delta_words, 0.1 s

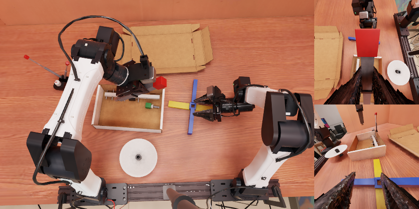R 143 812 268, -95 30 4, 10 20 98, 52. L -49 658 283, 64 77 -5, -1 -6 -100, 20. Camera 885, -1 95 33, 100 1 0

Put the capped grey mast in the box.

R right 6 up 8 away 12 tipnear 6 ccw 1 tipright 15 open 10 L left 71 down 24 near 3 tipaway 3 cw 3 tipleft 12 close 13
